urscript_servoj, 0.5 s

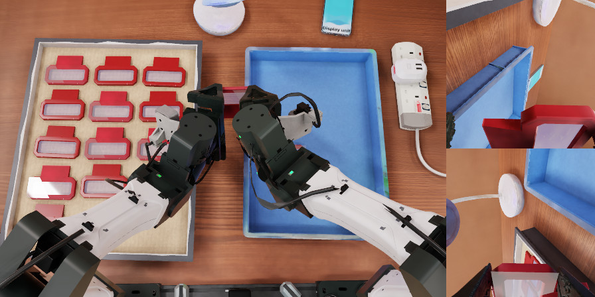R joints 43 90 46 9 28 110, 362 -31 147, 85 13 -51, -51 -5 -86, 45. L joints -37 88 35 24 -12 -108, 354 34 124, 80 -34 -49, 52 1 85, 91. Camera 35 22 888, 30 0 -95, -1 -100 -1
servoj([0.7456, 1.5671, 0.7980, 0.1505, 0.4902, 1.9245]) # right
rq_move(128) # right
servoj([-0.6442, 1.5433, 0.6037, 0.4251, -0.2052, -1.8934]) # left
rq_move(1) # left

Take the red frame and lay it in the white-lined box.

servoj([0.7468, 1.5669, 0.7980, 0.1531, 0.4902, 1.9193]) # right
rq_move(169) # right
servoj([-0.6452, 1.5438, 0.6158, 0.4313, -0.2115, -1.9027]) # left
rq_move(0) # left
